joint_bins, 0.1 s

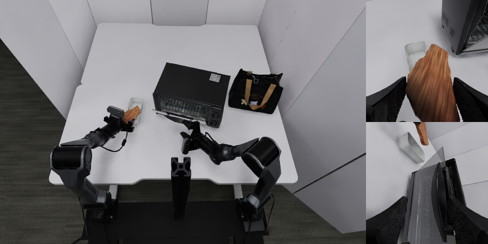R joints 37 101 -31 0 -51 -70, 324 -27 153, 72 63 -28, 44 -11 89, 59. L joints 0 90 -34 44 -25 -25, 390 250 127, 77 -27 -58, -39 -92 -8, 64. Camera -186 1 1045, 52 -2 -85, 0 -100 2

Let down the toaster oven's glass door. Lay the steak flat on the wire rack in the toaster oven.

122 120 128 127 141 129 193 128 127 130 126 126 128 145
